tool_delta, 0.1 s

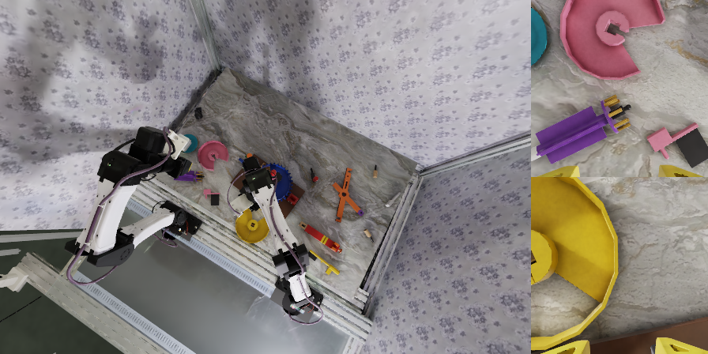R -72 819 81, -32 92 -24, -66 -4 75, 27. L -295 690 216, 18 92 34, 88 0 -48, 32. Camera 942, 0 97 23, 100 0 0

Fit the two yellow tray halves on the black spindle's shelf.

R500501511500500500501 L500500500500500500499
